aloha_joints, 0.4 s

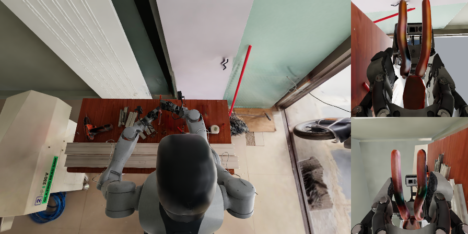R joints -48 -105 89 -45 -13 -10 52, 573 122 165, 45 89 0, 1 0 -100, 56. L joints 71 -60 -66 -81 -34 -12 -31, 519 139 165, 69 -73 0, 0 0 100, 58. Camera 70 7 1237, 35 2 -94, 0 -100 -2
[1.241, -1.042, -1.146, -1.418, -0.586, -0.211, -0.541, 0.48, -0.833, -1.827, 1.548, -0.783, -0.226, -0.174, 0.902, 0.46]

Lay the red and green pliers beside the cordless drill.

[1.241, -1.042, -1.146, -1.419, -0.586, -0.210, -0.539, 0.14, -0.833, -1.827, 1.549, -0.783, -0.226, -0.175, 0.902, 0.60]
